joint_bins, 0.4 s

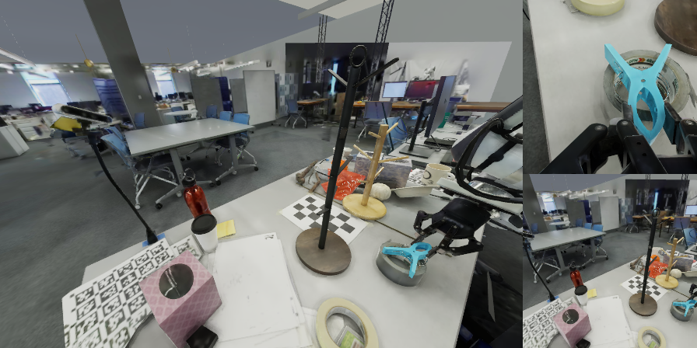R joints -12 38 -20 -122 74 113 22, 493 -112 71, 28 73 -63, 93 -36 1, 32. Camera 519 408 489, 70 -54 -46, -63 -77 -6

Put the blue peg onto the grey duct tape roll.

128 128 128 128 128 128 128 1
